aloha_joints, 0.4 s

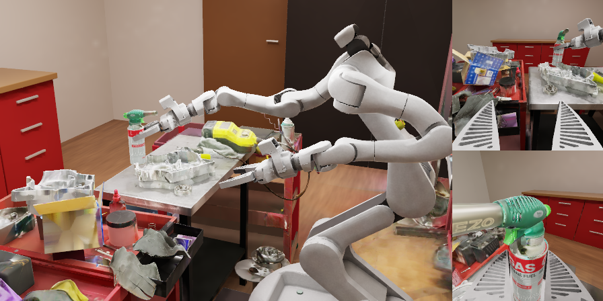R joints -5 -7 -29 -64 22 -36 9, 842 38 171, 79 47 -39, 51 -86 -1, 72. L joints 127 -4 -9 -163 -6 18 -7, 338 261 147, 93 0 -37, 0 -100 1, 119. Camera -211 1664 797, 35 -87 -34, -93 -37 0
[2.224, -0.075, -0.164, -2.849, -0.110, 0.310, -0.120, 0.99, -0.081, -0.114, -0.500, -1.124, 0.387, -0.621, 0.162, 0.60]

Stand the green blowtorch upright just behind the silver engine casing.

[2.224, -0.075, -0.164, -2.849, -0.110, 0.310, -0.120, 0.99, 0.018, -0.075, -0.570, -0.838, 0.357, -0.412, 0.320, 0.26]
